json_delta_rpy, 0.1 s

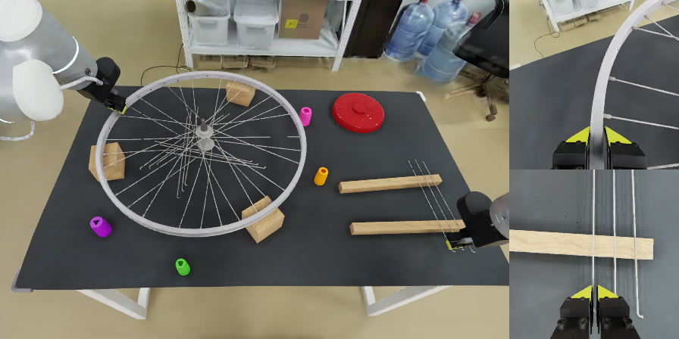R 398 -508 33, 10 1 -99, 10 -99 0, 4. L 797 388 84, 32 -13 -94, -39 -92 0, 14. Camera 150 15 722, 56 -4 -83, -1 -100 4

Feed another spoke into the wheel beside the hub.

{"right": {"position": {"x": 0.3, "y": 0.0, "z": 0.5}, "grip": 0.00}, "left": {"grip": 0.00}}
